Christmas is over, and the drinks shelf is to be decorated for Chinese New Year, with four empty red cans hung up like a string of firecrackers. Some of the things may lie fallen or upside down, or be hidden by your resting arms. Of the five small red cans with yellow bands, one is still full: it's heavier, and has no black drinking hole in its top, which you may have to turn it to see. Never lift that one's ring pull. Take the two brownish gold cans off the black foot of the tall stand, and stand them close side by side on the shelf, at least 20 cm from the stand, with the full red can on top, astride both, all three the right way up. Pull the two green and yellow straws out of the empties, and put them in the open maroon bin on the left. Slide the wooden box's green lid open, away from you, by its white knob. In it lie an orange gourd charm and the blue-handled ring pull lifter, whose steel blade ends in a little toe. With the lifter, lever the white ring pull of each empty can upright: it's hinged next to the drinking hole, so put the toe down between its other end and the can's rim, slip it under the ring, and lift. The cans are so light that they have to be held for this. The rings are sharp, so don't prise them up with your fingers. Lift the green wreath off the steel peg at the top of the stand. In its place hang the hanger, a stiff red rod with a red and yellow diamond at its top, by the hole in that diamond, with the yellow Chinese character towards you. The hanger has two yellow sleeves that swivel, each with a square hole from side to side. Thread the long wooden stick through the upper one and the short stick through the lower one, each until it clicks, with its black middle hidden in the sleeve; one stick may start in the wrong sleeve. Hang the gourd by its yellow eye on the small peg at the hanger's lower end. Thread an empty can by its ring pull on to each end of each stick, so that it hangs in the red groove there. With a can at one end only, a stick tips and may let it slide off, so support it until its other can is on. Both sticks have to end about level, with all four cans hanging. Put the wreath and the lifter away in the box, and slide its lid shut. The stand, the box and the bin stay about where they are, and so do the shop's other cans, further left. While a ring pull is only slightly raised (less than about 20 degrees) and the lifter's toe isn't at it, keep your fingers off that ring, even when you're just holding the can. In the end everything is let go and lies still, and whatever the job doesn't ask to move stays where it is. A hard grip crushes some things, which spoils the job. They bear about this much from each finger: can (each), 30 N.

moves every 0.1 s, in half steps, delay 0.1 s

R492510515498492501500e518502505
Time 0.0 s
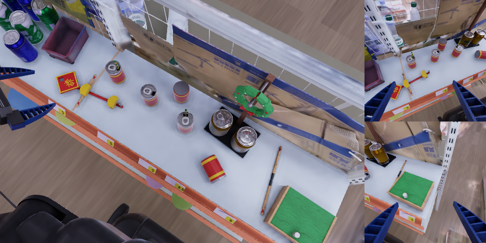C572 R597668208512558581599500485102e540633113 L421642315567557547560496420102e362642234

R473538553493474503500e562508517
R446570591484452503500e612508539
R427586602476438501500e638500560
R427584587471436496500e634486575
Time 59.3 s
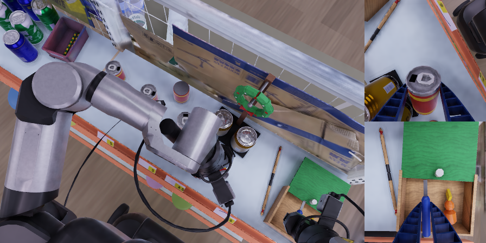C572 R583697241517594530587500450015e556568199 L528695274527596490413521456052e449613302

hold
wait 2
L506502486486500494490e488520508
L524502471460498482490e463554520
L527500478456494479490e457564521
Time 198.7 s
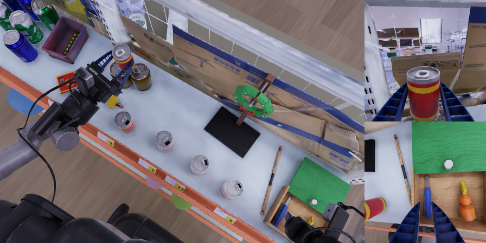C572 R577696242500591542579526445020e585616149 L462669354565482574575500434052e372663257

L501510502
L501510502
L501508502
L500508500
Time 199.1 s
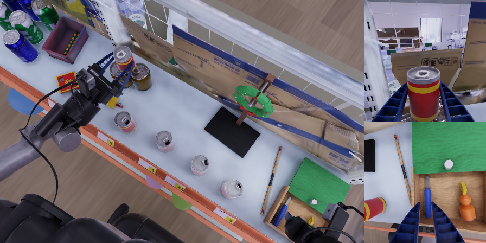C572 R577696242500591542579526445020e585616149 L462672354565482574575500434052e372663257

L500506500
L501508502
L501506502
L501506502
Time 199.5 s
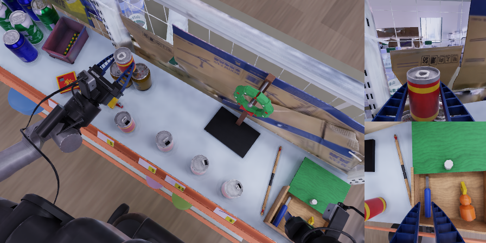C572 R577696242500591542579526445020e585616149 L462673354565482574575500434052e372663258

L501504502
L501504502
L501506502
L501506502
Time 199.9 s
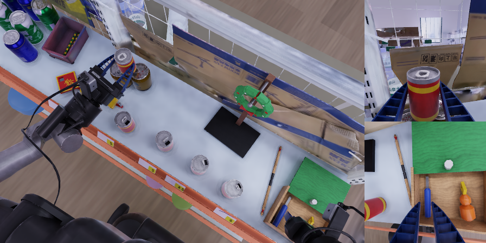C572 R577696242500591542579526445020e585616149 L462674354565482574575500434052e373664258

L500506500
L500506500
L499506503
L501502502500500500534
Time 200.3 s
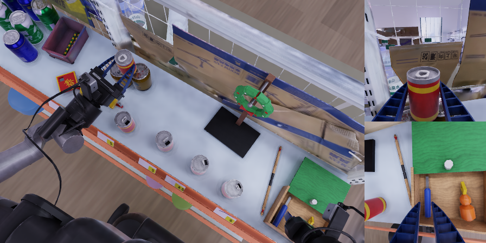C572 R577696242500591542579526445020e585616149 L462676354565482574575500434052e373664258

L501500502500500500534
L501500502498500501524
L501500502498500501505
hold
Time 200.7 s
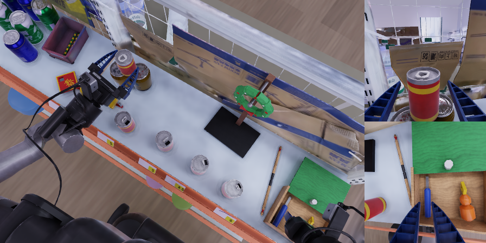C572 R577696242500591542579526445020e585616149 L462675354565482574575500434084e373664258

hold
hold
hold
hold
hold
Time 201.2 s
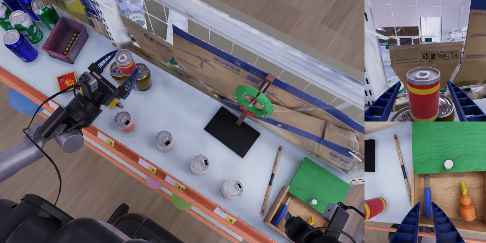C572 R577696242500591542579526445020e585616149 L462676354565483574575500434084e372662257

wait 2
L484496486506500504500e487484491
L459486457512502510500e468454475
L458486449512504512500e464444471
L477494471506504508500e480466485
L494500492
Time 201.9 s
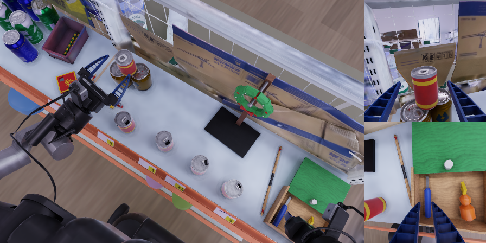C572 R577696242500591542579526445020e585616149 L455673347568482571573509433084e368657254

hold
hold
hold
L496504502e500498500
L479512508500498504500e496488500
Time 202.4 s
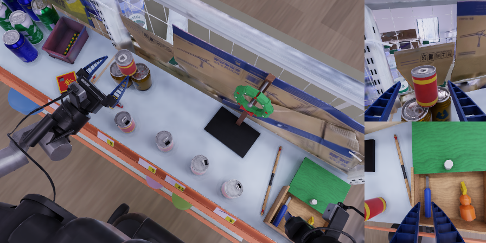C572 R577696242500591542579526445020e585616149 L455673347568482571573509432084e367655254

L456524515498496510500e490472503
L434532519496498515500e487456504
L416536523496498520500e486444507
L403536525496500524500e486436513
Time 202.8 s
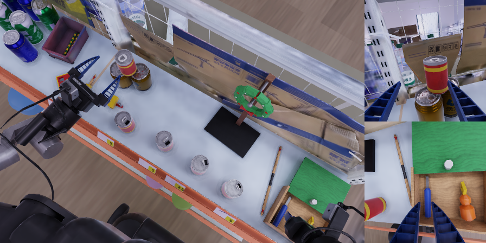C572 R577696242500591542579526445020e585616149 L443679350568489572573514433084e366647256

L398534523493504528500e491428518
L396530519492506530500e496422524
L399526516489510532500e504420531
L407522510483514533500e511422537
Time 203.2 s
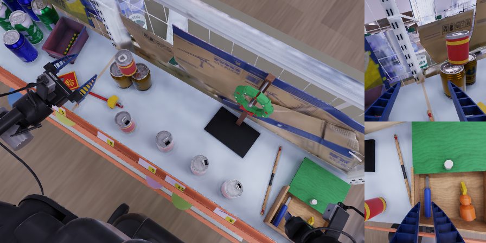C572 R577696242500591542579526445020e585616149 L423685354573507568566522428084e365633261

L417518507481516534500e519428544
L428518502476518534500e528436549
L437520499471520532500e534446552
L447522497468518531500e538456555
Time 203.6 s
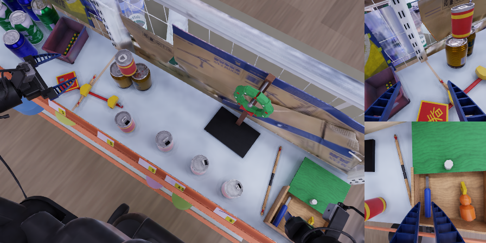C572 R577696242500591542579526445020e585616149 L409688354576535555550521416084e370620270

L455522495467516532500e541464551
L464524491467514529500e540474550
L471522492468512526500e540484545
L474526488469508524500e534492539
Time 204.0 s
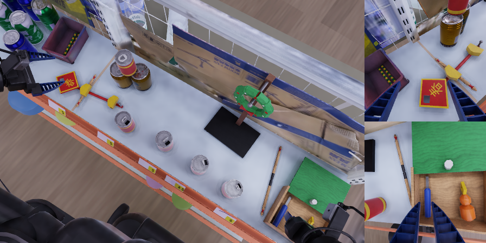C572 R577696242500591542579526445020e585616149 L402693352572560535538508408084e377614279

L481518494477506520500e528496531
L488512494485504514500e521498521
L492506497491502509500e512500512
L496502500e504500505
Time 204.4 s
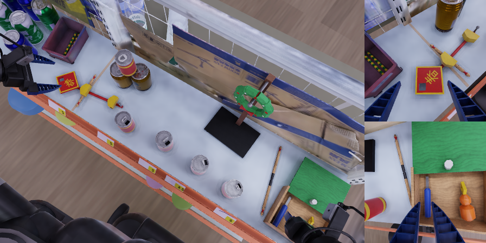C572 R577696242500591542579526445020e585616149 L399696351565572525536500407084e382613284

hold
hold
hold
hold
